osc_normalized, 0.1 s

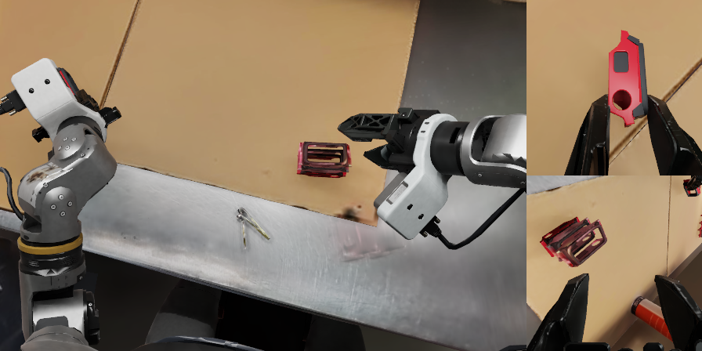R 292 -63 162, 15 67 -73, 21 70 68, 49. L 306 302 49, 58 48 -66, 69 -72 8, 24. Camera 103 4 721, 23 5 -97, 21 -98 0

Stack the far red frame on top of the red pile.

[0.000, 0.000, 0.000, 0.000, 0.000, 0.000, -0.21, -0.005, -0.077, 0.020, -0.041, -0.025, -0.092, 0.69]
